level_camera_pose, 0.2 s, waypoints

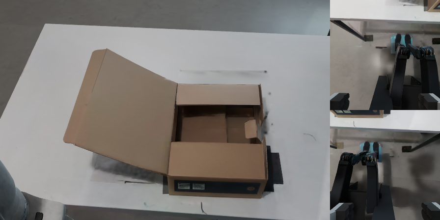R 257 610 179, 0 100 0, 100 0 -2, 78. L -231 622 225, 0 100 1, 100 0 -5, 78. Camera 926, 0 76 65, 100 1 0
R564652295500600500600500498078 L442655306500600501600500495078

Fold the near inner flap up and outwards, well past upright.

R562656307501600499599500515078 L447660318502600507600497509078
